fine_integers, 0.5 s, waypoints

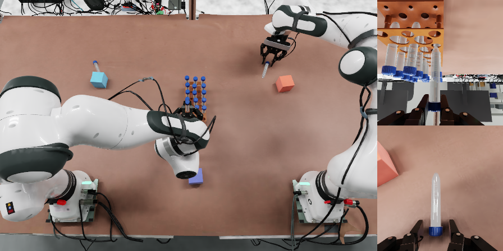R 649 -397 17, -36 13 -92, 35 94 0, 42. L 337 33 152, 92 1 -39, 0 100 2, 20. Camera -91 18 1045, 35 1 -94, 0 -100 -1
64868,-39679,1676,-4873,-27098,-970,4232,33700,3251,15205,92,19722,181,2048

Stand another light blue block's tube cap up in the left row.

64823,-39781,1669,-4965,-27097,-954,4211,33774,3263,13016,52,19818,259,14
